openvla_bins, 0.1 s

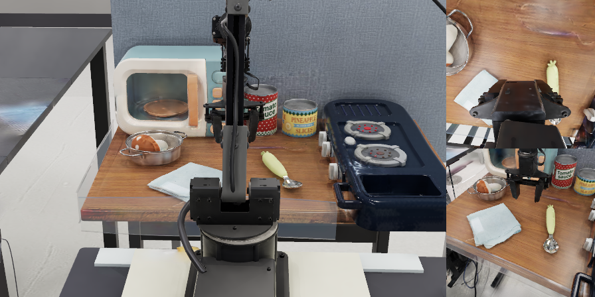R 19 -24 1166, 0 93 37, 99 -4 12, 43. Camera 495, 0 -92 -39

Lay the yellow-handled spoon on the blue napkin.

143 133 125 128 115 123 224
